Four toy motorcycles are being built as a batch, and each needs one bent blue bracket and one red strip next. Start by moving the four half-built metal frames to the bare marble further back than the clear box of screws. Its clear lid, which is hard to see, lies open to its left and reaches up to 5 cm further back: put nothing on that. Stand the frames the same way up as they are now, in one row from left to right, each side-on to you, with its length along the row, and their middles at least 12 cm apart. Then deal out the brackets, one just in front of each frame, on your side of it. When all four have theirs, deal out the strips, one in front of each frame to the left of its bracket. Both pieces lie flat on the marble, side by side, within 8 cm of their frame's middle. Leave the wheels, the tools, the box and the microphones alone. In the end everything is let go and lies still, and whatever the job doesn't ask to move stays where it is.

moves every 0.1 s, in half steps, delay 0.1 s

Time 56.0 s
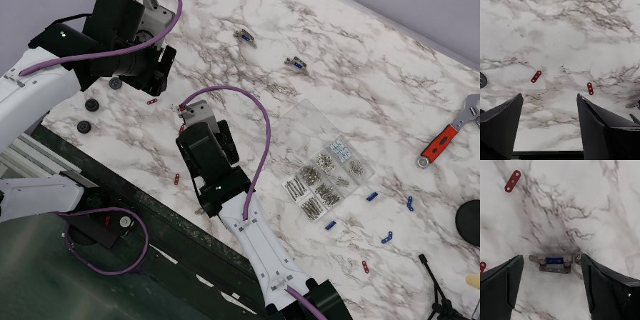C578 R478682293475576560593501537060 L451662329524589540586500449057

R513524482495502496500
R513524482493502497500
R514524481493502497500
R513520482493502497500
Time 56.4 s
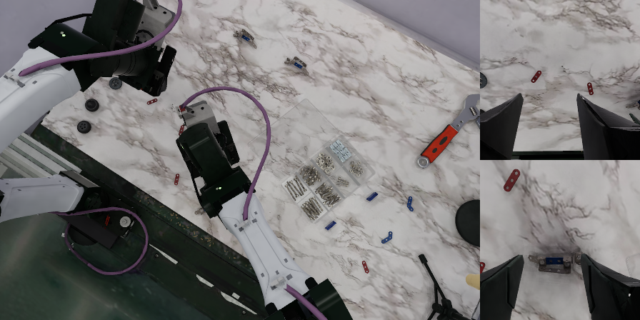C578 R478683293475576560593501537060 L451662329524589540586500449057

R508512490
R502504496
hold
hold
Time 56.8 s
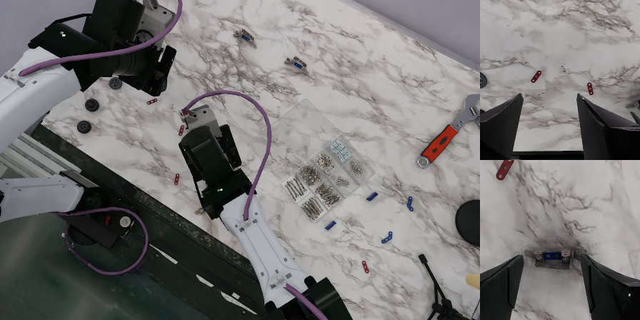C578 R479685291476577559593501537060 L451662329524589540586500449057

R502500499499500498460
R502500499499500498460
R502500499499500498460
R502502499499500498462
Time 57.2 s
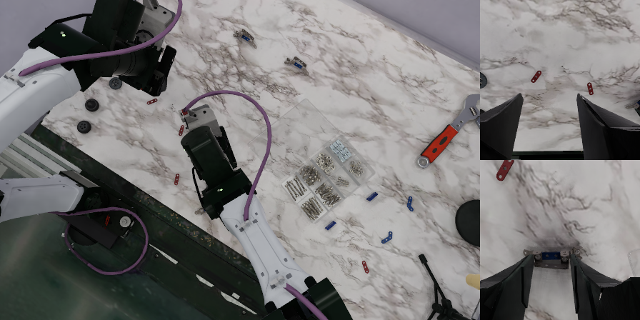C578 R479685291476577559593501537038 L451662329524589540586500449057

R502502499499500498462
R502502499499500498462
R502492499
R502482499
R502472499
R502462499
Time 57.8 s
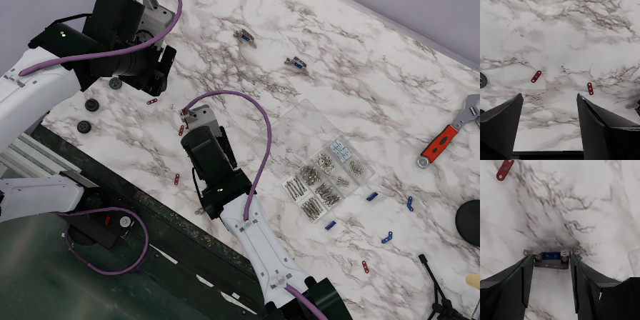C578 R480685291476577559593501537038 L451662329524589540586500449057

R500462500
R499462503
R497462507507500503490
R496462509507500503490
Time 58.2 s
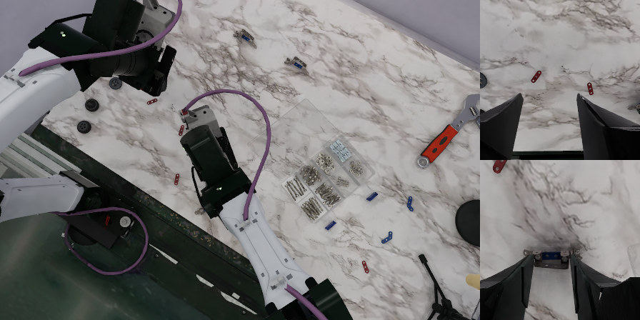C578 R480685290477580556593500537038 L451662329524589540586500449057

R495462508507500503490
R495462508507500503490
R496462509507500503490
R493464512508500505490
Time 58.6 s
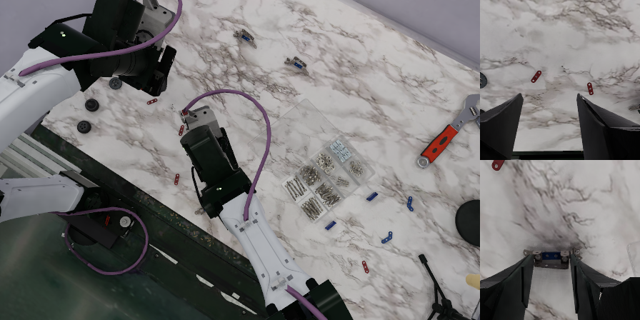C578 R481684289478580556593500537038 L451662329524589540586500449057

R493470514508500505490
R495482510507500503490
R497496507
R499504503
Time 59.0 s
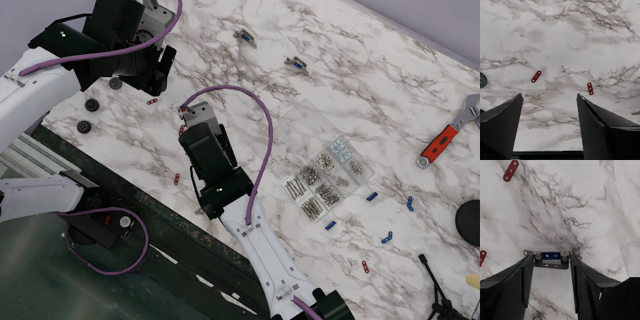C578 R480680290476578558593501537038 L451662329524589540586500449057

R499504503
R499504503
R499504503
R499504503
R501506502
R500506500
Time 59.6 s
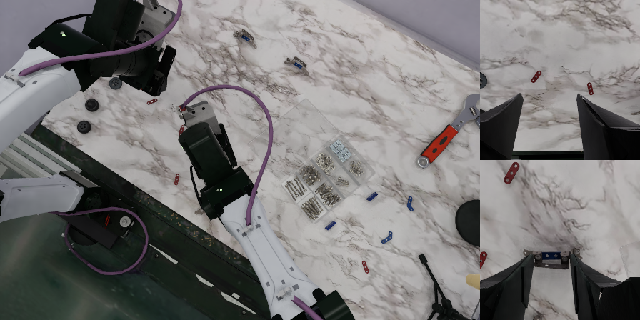C578 R480679291476577559593501537038 L451662329524589540586500449057

R502508499
R502508496
R502508496
R505492497497506499490
R509476499497512499490
R530460507497522499490
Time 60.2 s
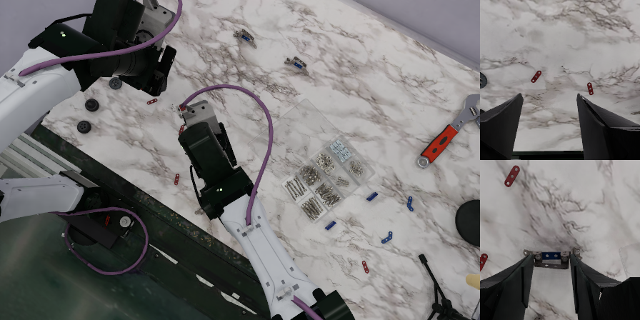C578 R480679291477577559593500536038 L451662329524589540586500449057

R547442515496530500490
R568442528498532501490
R582446531498532501490
R588462529498530501490
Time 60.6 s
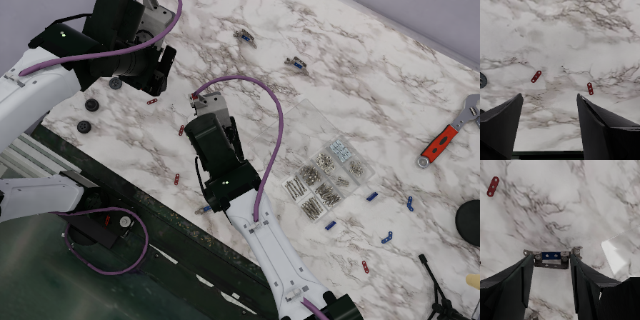C578 R486675295484577561597500525038 L451662329524589540586500449057

R585476526496526500490
R583482525497524499490
R579482528498524501490
R579486530498524501490
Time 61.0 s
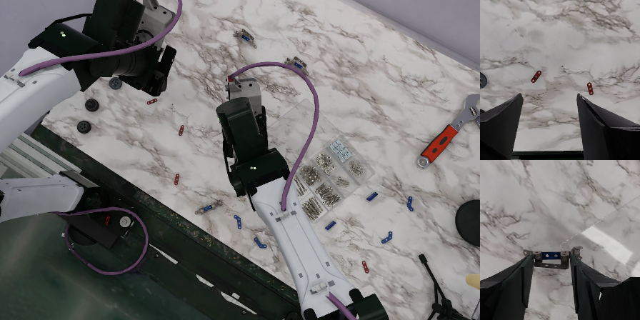C578 R501673300493578562599500511038 L451662329524589540586500449057

R579488530498524501490
R580492532496524500490
R579502530494524499490
R578512529493524500490
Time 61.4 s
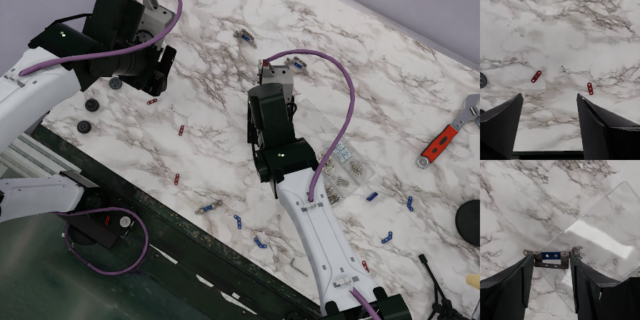C578 R514669306500576565600501499038 L451662329524589540586500449057

R580522525490524499490
R579526523488524500490
R581522527488526500490
R581518527491526501490
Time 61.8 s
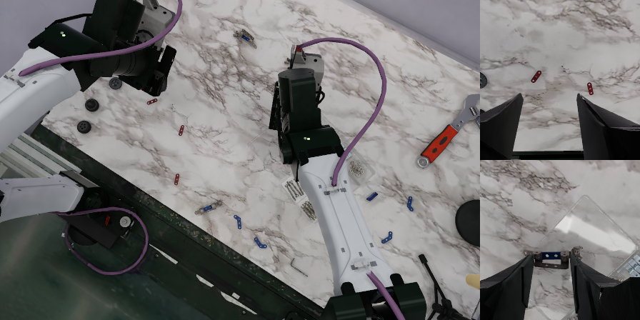C578 R527669312508576564599501486038 L451662329524589540586500449057

R580518525491526501490
R579520523491524501490
R580520525488524500490
R580522525488524500490
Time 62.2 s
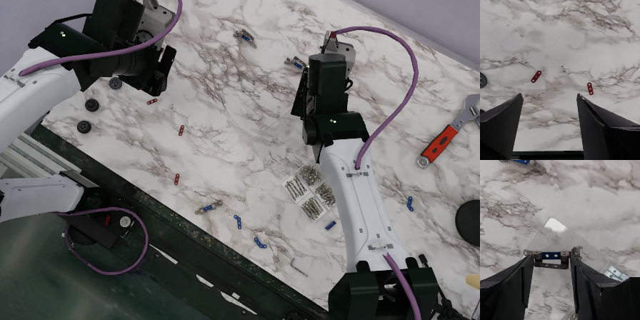C578 R542669319517576563596502473038 L451662329524589540586500449057

R581524522488526500490
R580526518487526501490
R579526516488526503490
R578530519488526503490
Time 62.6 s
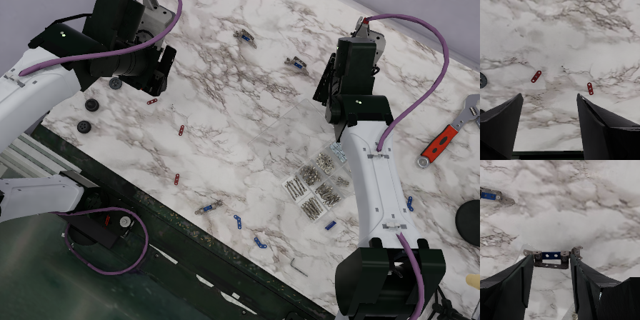C578 R553669325523576561593502462038 L451662329524589540586500449057

R575534514488524503490
R553536504487518501490
R538548497487514501490
R525554494487512501490
